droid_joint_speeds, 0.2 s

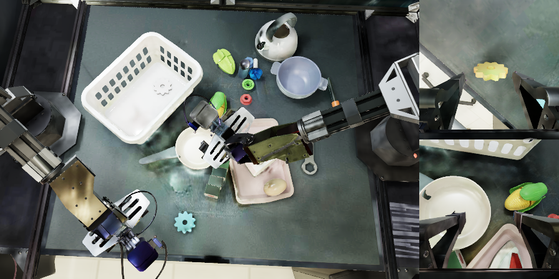R joints 15 21 13 -46 48 76, -6 8 60, 45 38 -81, 80 -57 17, 64. L joints -41 10 21 -1 57 0, -245 201 59, -2 -1 -100, 75 -66 -1, 63. Camera -285 5 848, 31 1 -95, 5 -100 0

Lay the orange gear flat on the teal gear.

[0.00, 0.00, 0.00, 0.00, 0.00, 0.00, 0.01, 0.00, 0.52, -0.67, -0.01, 0.88, -0.01, 0.00]
